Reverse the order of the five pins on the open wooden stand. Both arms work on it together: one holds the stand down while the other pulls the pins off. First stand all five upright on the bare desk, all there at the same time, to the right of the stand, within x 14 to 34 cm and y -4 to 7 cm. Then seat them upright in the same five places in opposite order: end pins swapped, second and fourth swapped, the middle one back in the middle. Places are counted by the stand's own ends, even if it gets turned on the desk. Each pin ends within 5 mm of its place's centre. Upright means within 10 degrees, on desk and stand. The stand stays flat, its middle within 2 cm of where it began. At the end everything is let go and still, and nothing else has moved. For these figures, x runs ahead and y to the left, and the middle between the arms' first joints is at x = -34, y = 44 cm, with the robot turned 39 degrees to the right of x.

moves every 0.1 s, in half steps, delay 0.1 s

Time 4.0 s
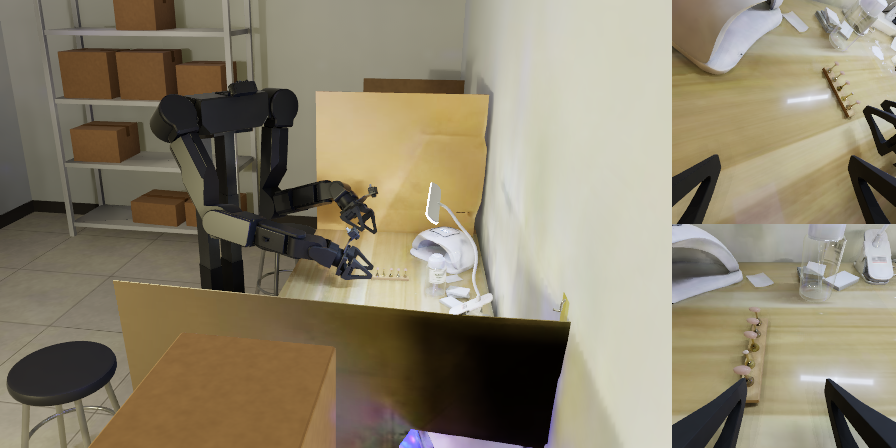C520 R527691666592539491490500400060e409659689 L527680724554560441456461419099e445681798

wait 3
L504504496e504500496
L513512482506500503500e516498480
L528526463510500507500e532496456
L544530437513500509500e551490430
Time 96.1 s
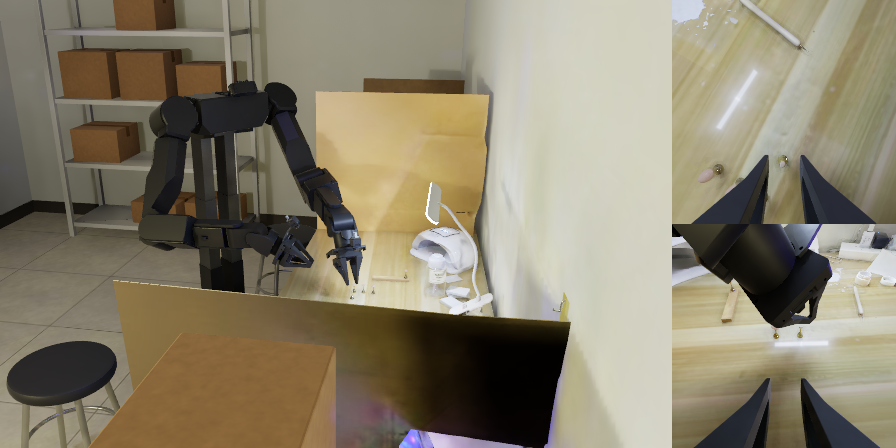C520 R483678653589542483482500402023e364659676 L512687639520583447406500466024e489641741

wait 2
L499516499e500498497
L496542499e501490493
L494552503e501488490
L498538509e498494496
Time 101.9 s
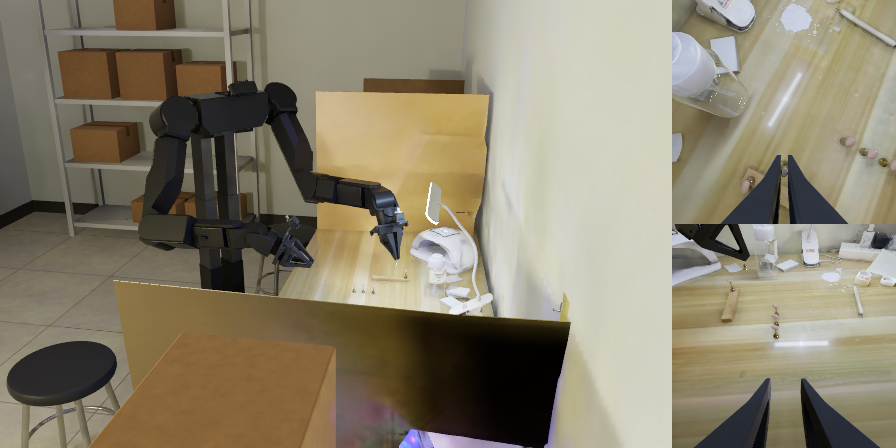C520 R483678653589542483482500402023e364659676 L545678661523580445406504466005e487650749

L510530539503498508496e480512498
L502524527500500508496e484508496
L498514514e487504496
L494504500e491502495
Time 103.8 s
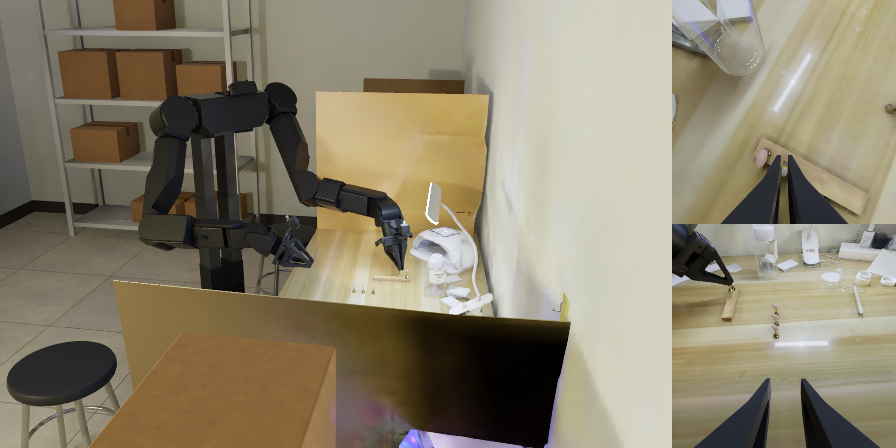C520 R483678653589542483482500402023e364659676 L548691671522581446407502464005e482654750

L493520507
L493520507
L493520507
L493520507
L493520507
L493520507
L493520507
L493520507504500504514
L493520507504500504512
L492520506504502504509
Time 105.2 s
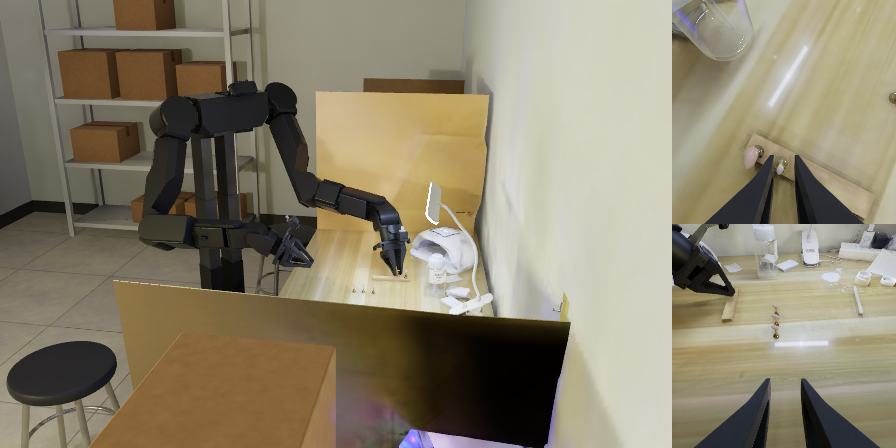C520 R483678653589542483482500402023e364659676 L546695672520583447406500465015e481655750

L494444500
L509418502494496495500
L511408502494498495500
L514436502494496495500e501498499
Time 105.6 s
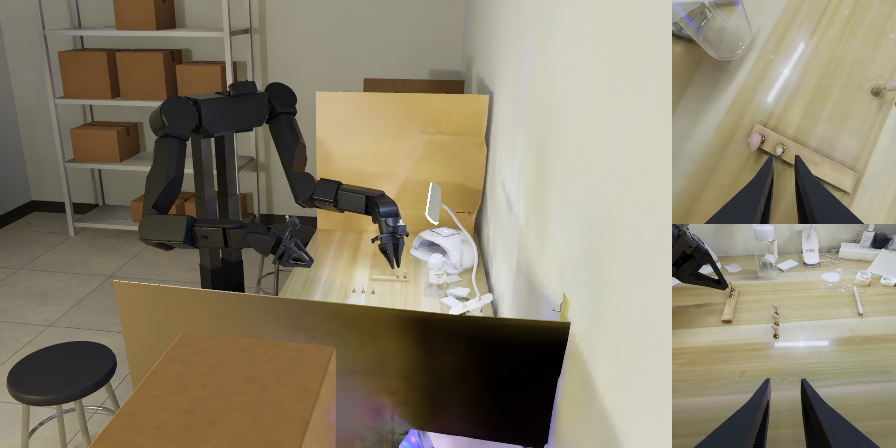C520 R483678653589542483482500402023e364659676 L544689674518584450406500466015e479655749

L518458495493496493500e509498502
L511482500500500494500
L512488505
L511488502
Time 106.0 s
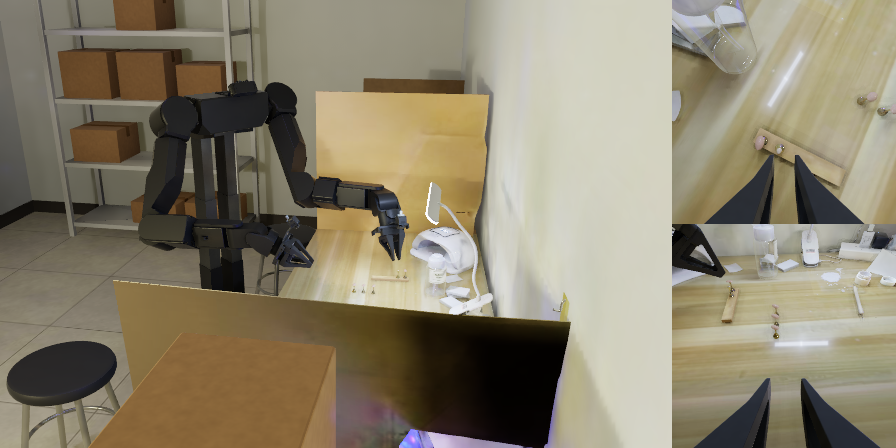C520 R483678653589542483482500402023e364659676 L545683673519583447406499465015e478655748

L510486501
L509490502
L507492501
L504494501
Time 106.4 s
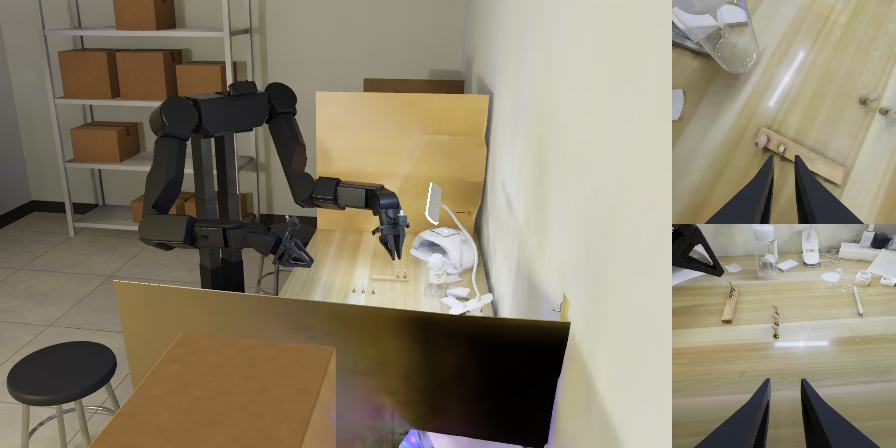C520 R483678653589542483482500402023e364659676 L545683674519583448406500465015e478655748

L503494500
L501494499
L501496499
L501496499
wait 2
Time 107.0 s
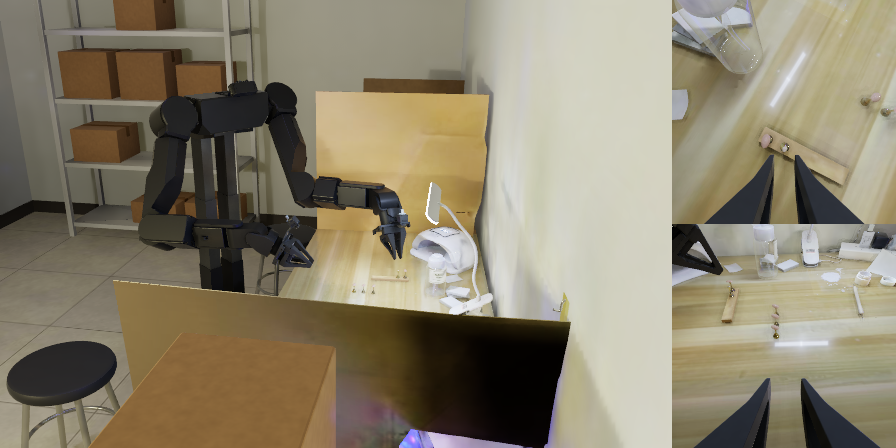C520 R483678653589542483482500402023e364659676 L546682674520583447407500464015e479655748

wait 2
L497498494499502499500e501502501
L488496481497502497500e502502504
L473494461497506494500e505504507
L451500447497510494500e505506510
L434514439498512496500e502508513
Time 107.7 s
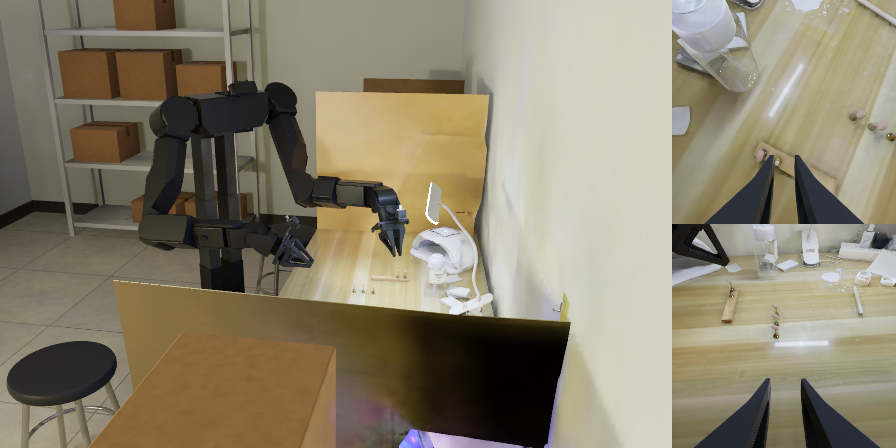C520 R483678653589542483482500402023e364659676 L544677668522579443406501465015e480655749

L416538441503514497500e502512515
L403554446504516501500e501512517
L399562456507516501500e501512514
L404564466509514502500e499510513
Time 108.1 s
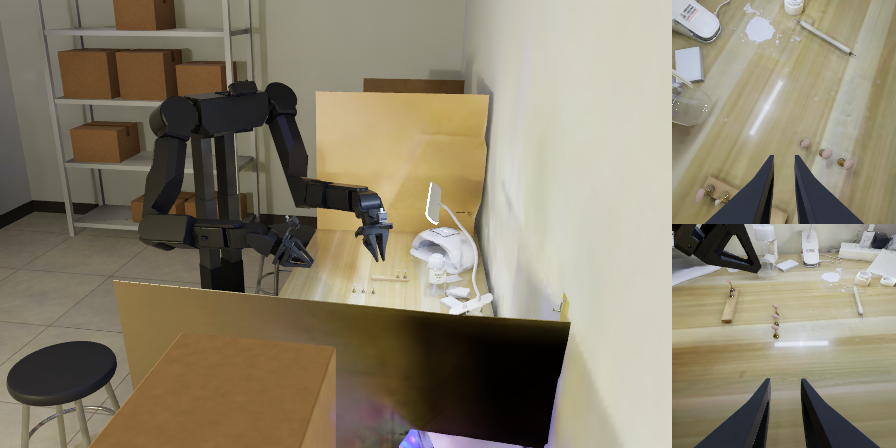C520 R483678653589542483482500402023e364659676 L530677654519576438404501472015e481655750

L414566478509512502500e499508510
L430560487509508502500e498508509
L455552502509506502500e498508509
L476538508507504504500e499506507
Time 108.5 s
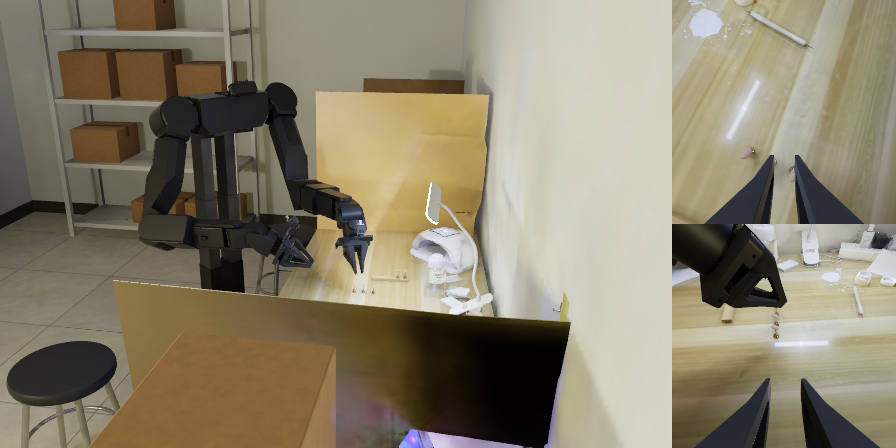C520 R483678653589542483482500402023e364659676 L516683648515577438403501477015e481656751

L492530509506500503500
L495526509
L490526507506502503500
L490524507
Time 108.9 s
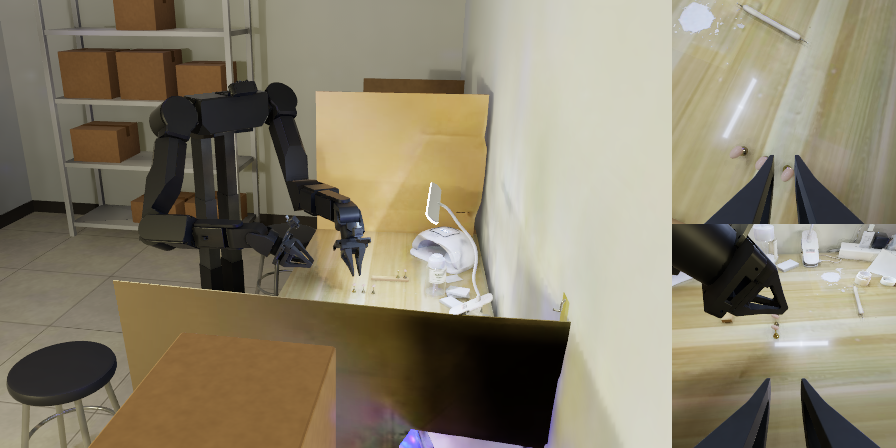C520 R483678653589542483482500402023e364659676 L515684648515577438403500478015e481656751

L493524507
L495518506
L495514506
L496510504
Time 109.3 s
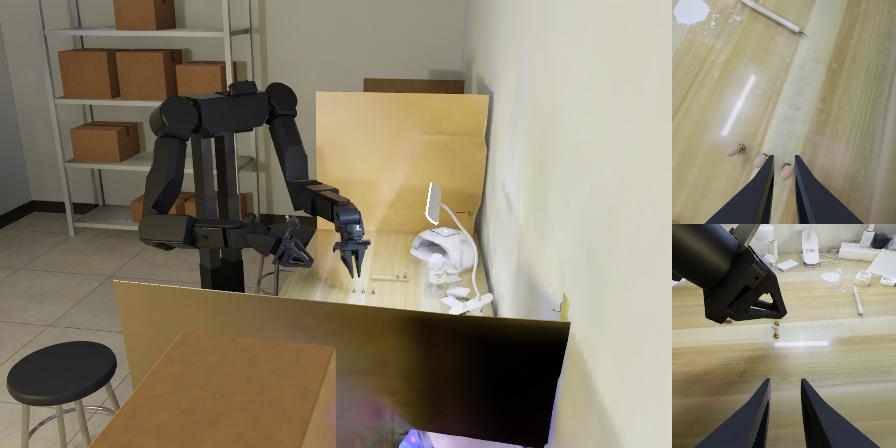C520 R483678653589542483482500402023e364659676 L514686649514578439402500478015e481656751

L497504500
hold
hold
hold
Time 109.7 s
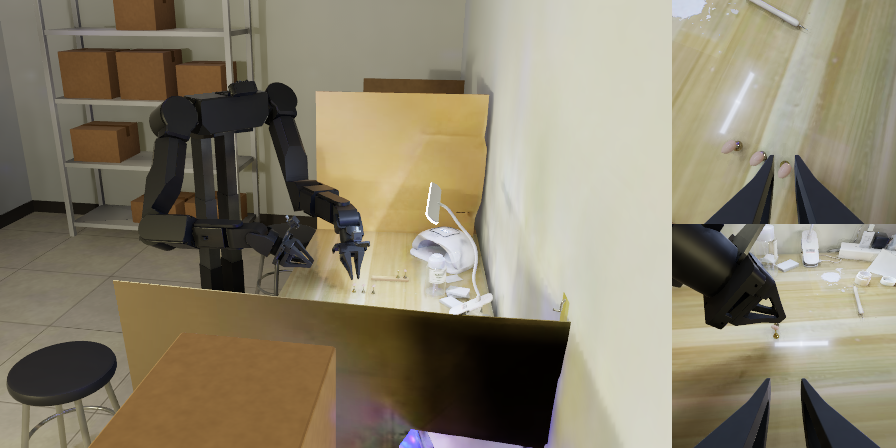C520 R483678653589542483482500402023e364659676 L514688649513579440402500478015e481656752

hold
L500512500e499502501
L497540503e495506506
L495552509e493510507
L493542513e493508507
L498520509
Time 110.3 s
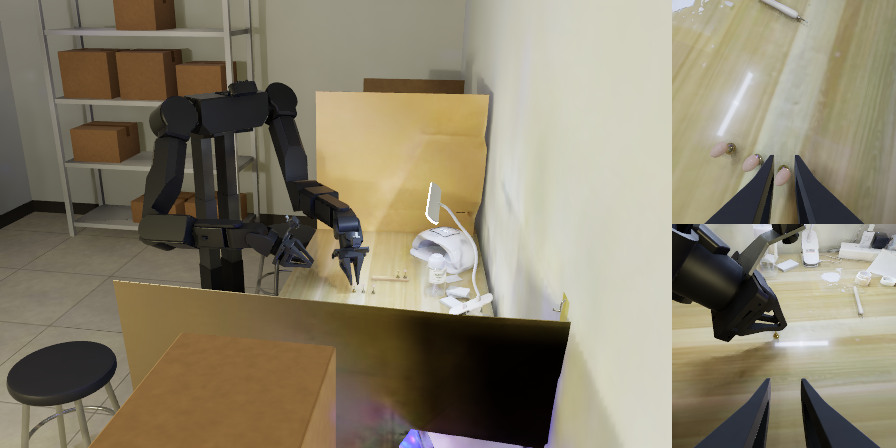C520 R483678653589542483482500402023e364659676 L513693649513578439402500479015e481657752

hold
L503496500
L503498500
L504496498
L503496500
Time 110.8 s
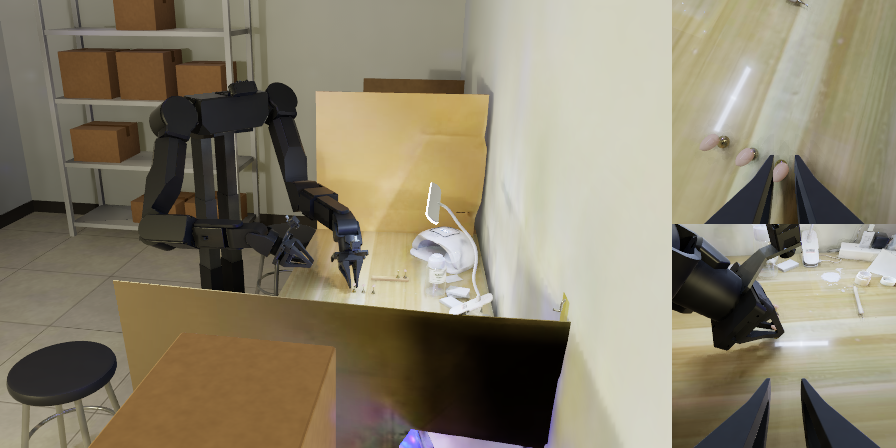C520 R483678653589542483482500402023e364659676 L513695650513579440402499478015e480657753

hold
hold
L501496499499500499485
L500498497499500499485
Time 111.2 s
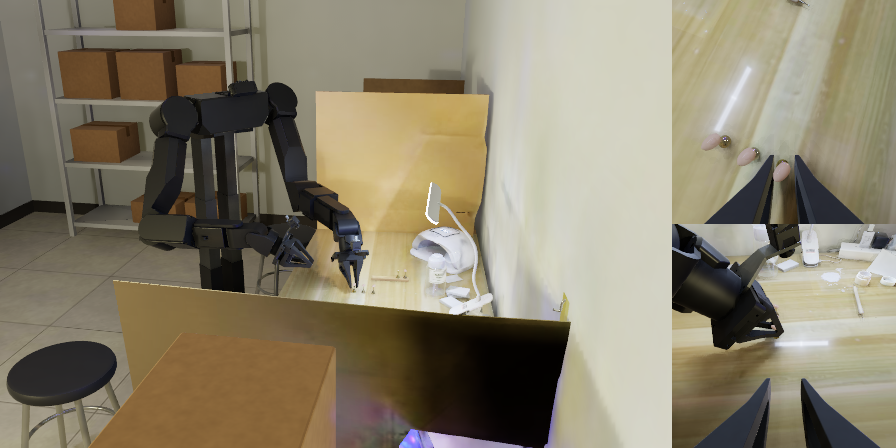C520 R483678653589542483482500402023e364659676 L513695650513579440402500478011e480657753

L499498499500500500495
L500500500500500500495
L499498499500500500495
L499470486
L502440472499500499495
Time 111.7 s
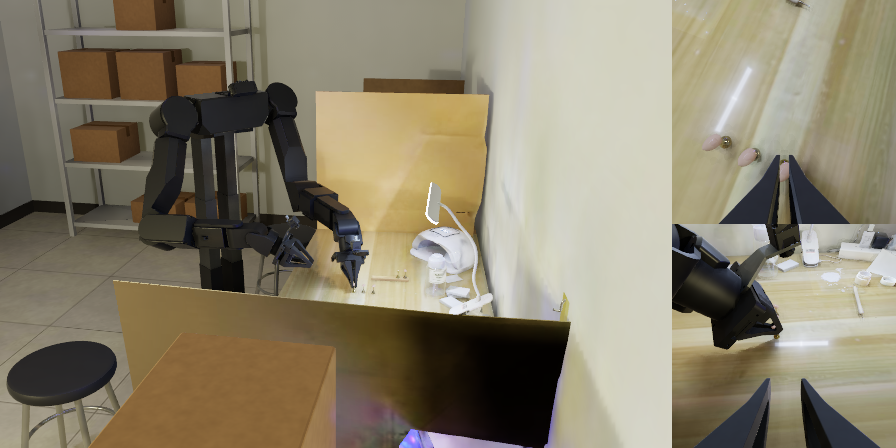C520 R483678653589542483482500402023e364659676 L513695650513579441402500478006e480657752

L501410484
L497390503493500499495
L499422504490500499495e510504512
L499470501493500499495e513502512
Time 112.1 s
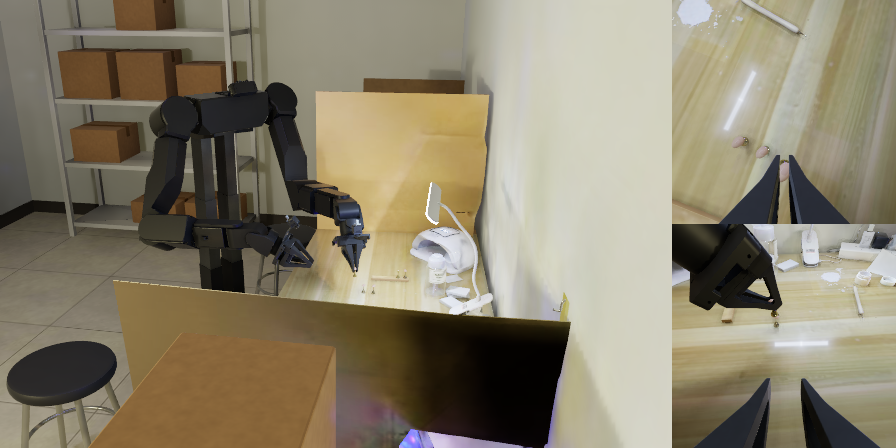C520 R483678653589542483482500402023e364659676 L513680650513579440402499478006e480656751

L502510507505502494495
L505510507
L502508504
L500506503
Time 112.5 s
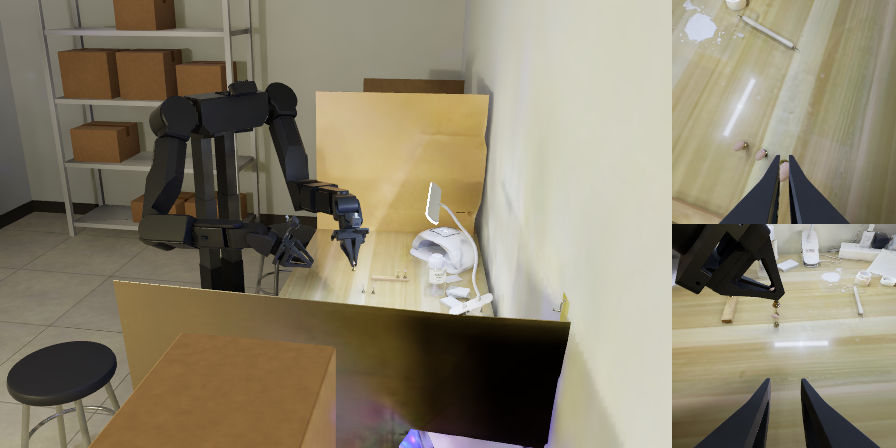C520 R483678653589542483482500402023e364659676 L513678649513578439402500479006e482656752

L500506503
L500506503
L500506503
L500504503
L499504501
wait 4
L510500504e499502501
L536496514499496499495e500502503
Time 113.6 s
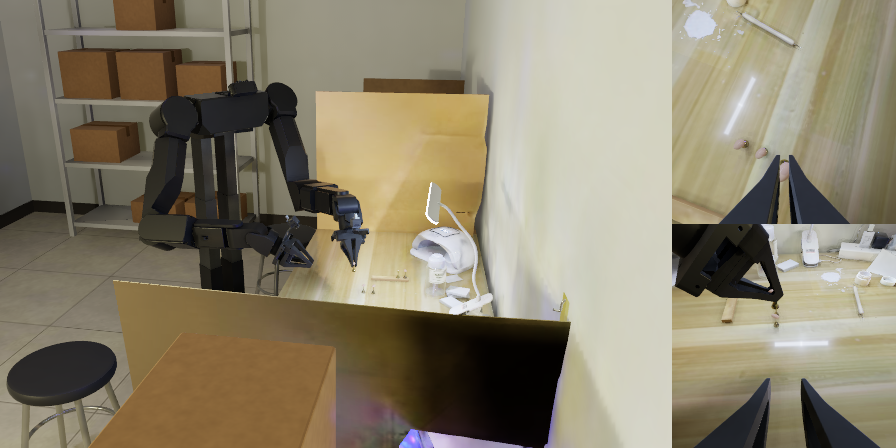C520 R483678653589542483482500402023e364659676 L513678650514579440402501479006e482656752

L569494528494490500495e499504504
L594492543494486500495e497506506
L606498557496482502495e499504504
L600504563494484503495e499504504
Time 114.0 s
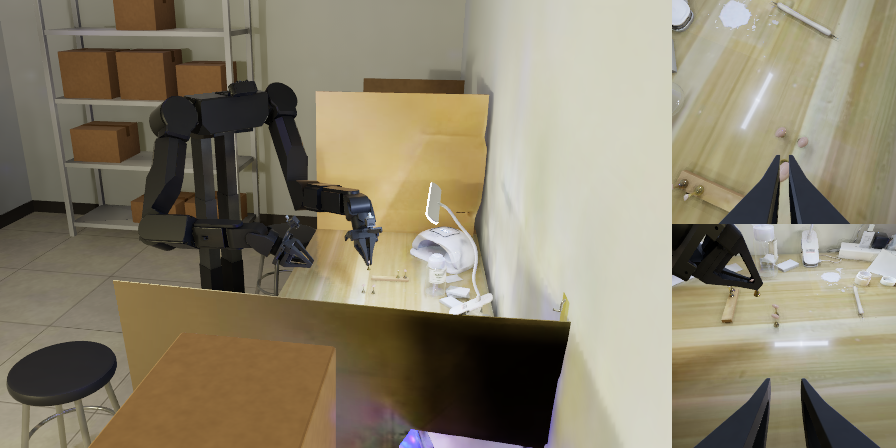C520 R483678653589542483482500402023e364659676 L526680657519578441404503473006e481658753

L587506562496486504495e499502501
L568504550497488506495e500498497
L542496528496492504495e501496496
L519488506e503494494
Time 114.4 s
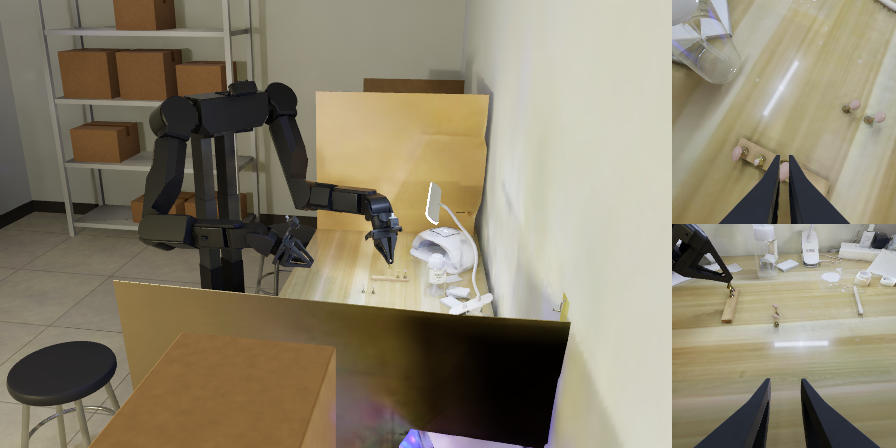C520 R483678653589542483482500402023e364659676 L540684669522579443406501466006e480659755

L507486495
L504484493
L504484493
L505484494
L504484493
L504486493
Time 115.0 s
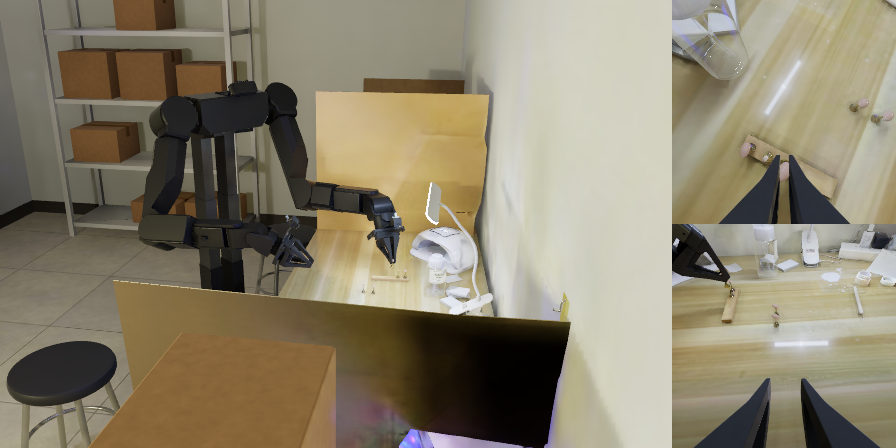C520 R483678653589542483482500402023e364659676 L542684671522579443406500465006e480659754

L504490496
L501496499
hold
hold
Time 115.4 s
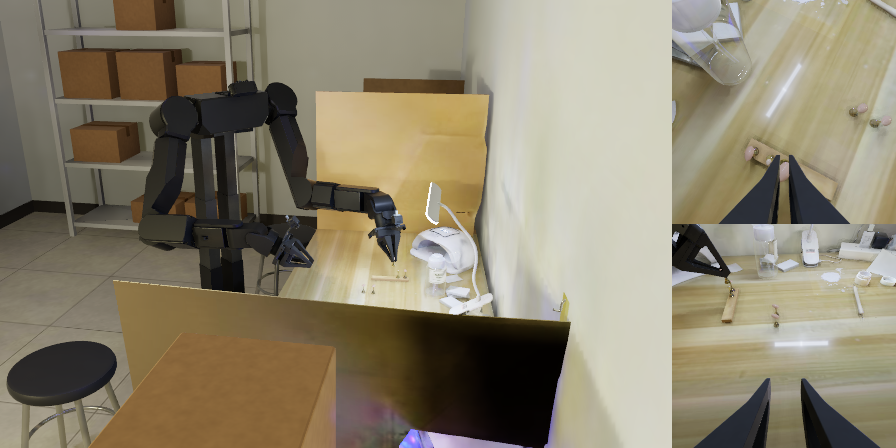C520 R483678653589542483482500402023e364659676 L543683670522578442407500464006e480659754

hold
L493526505e493508507
L482572513e481522518
L474596522504500504495e477526522
L467588524509502511495e481522521
L479544511506502505495
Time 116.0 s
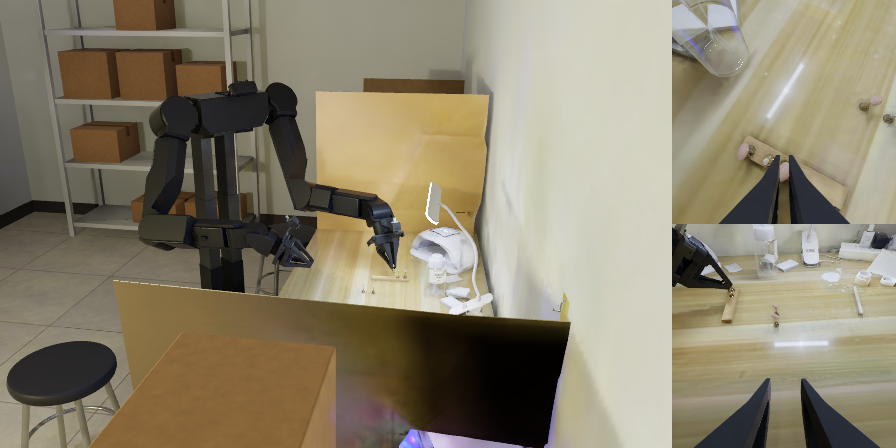C520 R483678653589542483482500402023e364659676 L542691671524577441407501464006e478661756

L493514505
L493512502
L493510502
L493512502
L493510502
L494510503
L494510503
L494510503
L494510503
L494510503
L494510503
L496510502
L496508502
L494510503501500501514
L496508502501500501511
L496508502501500501508
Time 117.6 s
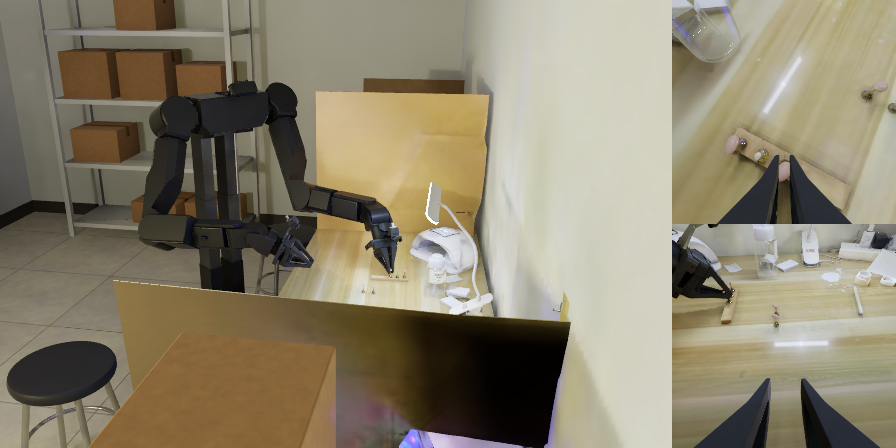C520 R483678653589542483482500402023e364659676 L540694672522578442406500465011e477662757

L506488497
L507484495
L507484495
R525504499500502503512 L501462499
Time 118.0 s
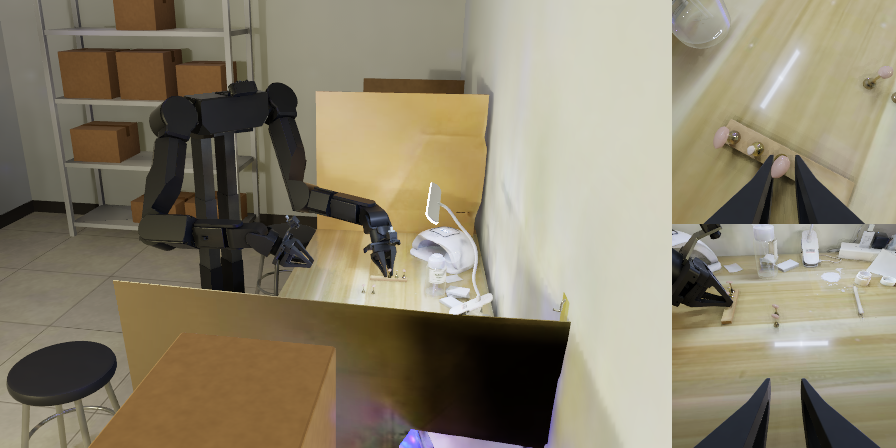C520 R483678653589542483482500402023e365659676 L539696673521579443406500465016e477662757

R552510499500502503512 L496440502
R576514500502502504506 L503422497491498498509
R585516502502500507500 L511416500490498496509e506498500
R568516497500500508500 L519428504493496496505e517498508
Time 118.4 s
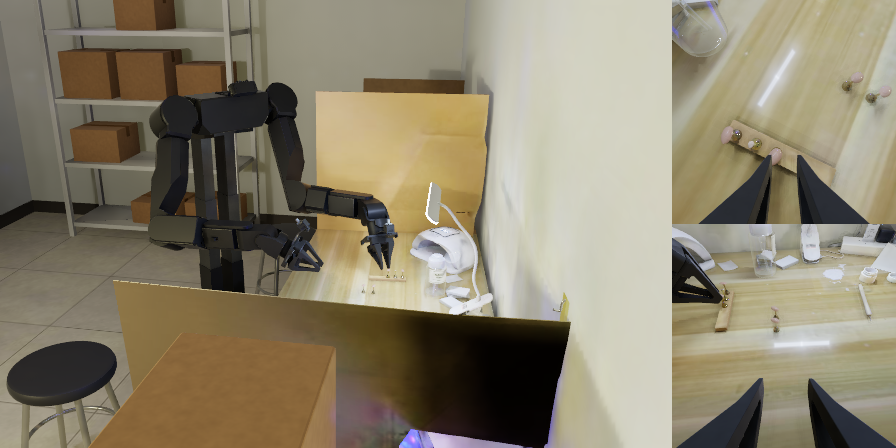C520 R492681653588545482480501402034e373660676 L536689673519580443406498466021e475662756

R561526493500502508500 L526456510498498490500
R565530492500502508500 L526486516498496493500
R564526496500502508500 L522494518500496494500
R566522496500502508500 L513494512e519504520
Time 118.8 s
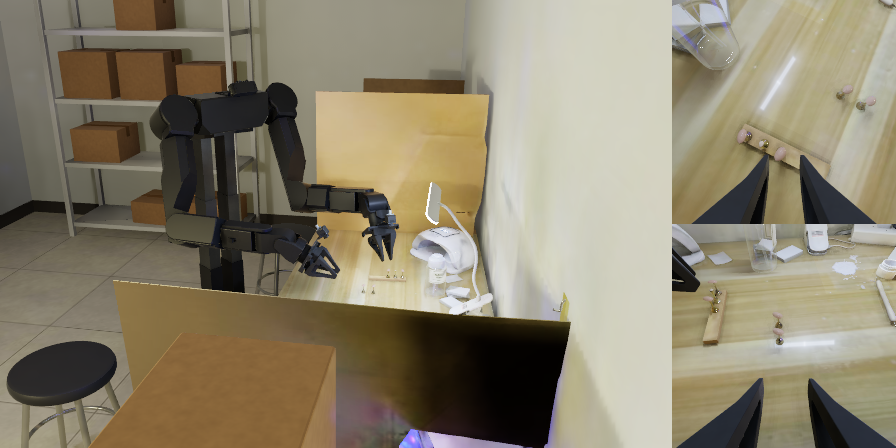C520 R503686652585550482478501402034e386658676 L538684674520579443406499466023e477662757

R562522492500502508500 L513488507e522502523
R549520491500500508500 L516490509
R541516491499500507500 L514488505
R533518487499502507500 L509488502
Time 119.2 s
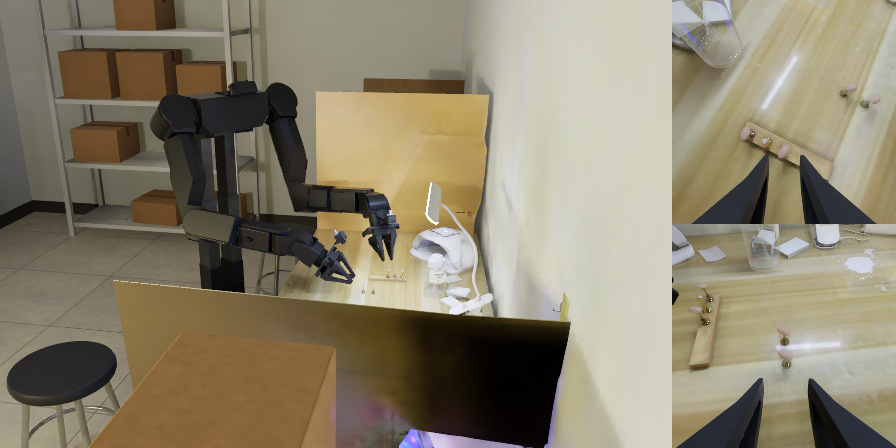C520 R513690652582553482477501403034e398655677 L538684674521579443406500465023e479663760

R525512493 L509488502e518500516
R525506496 L509490502e521500519
R525504493 L509498508
R524504492
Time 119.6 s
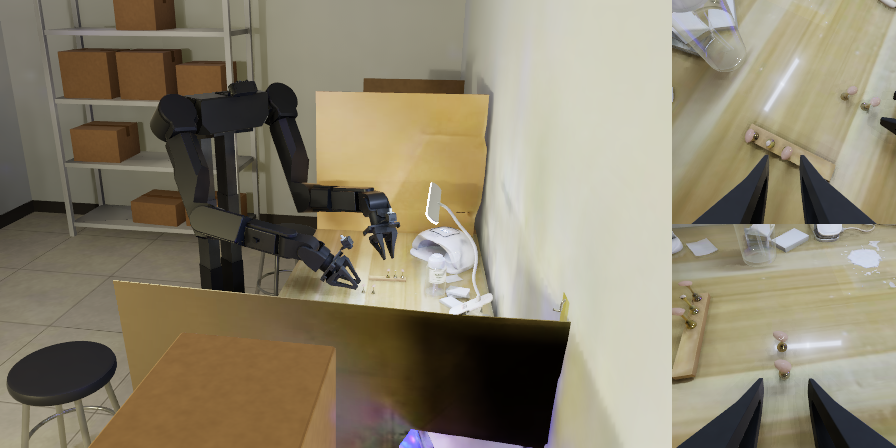C520 R517694650581555481476502403034e403653677 L539683675522579443406501465023e481663761

R522500496
R521500495 Le518498513
R520500496 Le520498516
R518498495 L503502503
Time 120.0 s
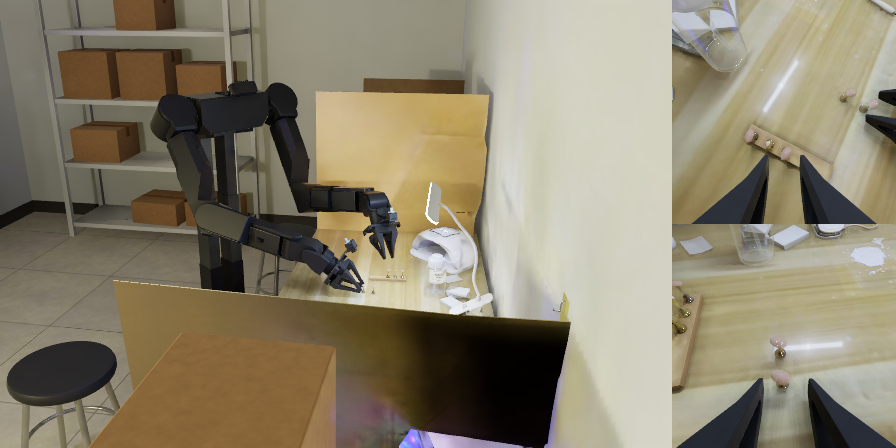C520 R519696649581556481476502403034e407651677 L539682674522578442406500465023e482663762

R518496498
R515496498 L497500497
R515494498 L496498496497500503500
R514490499 L496500496e513498509
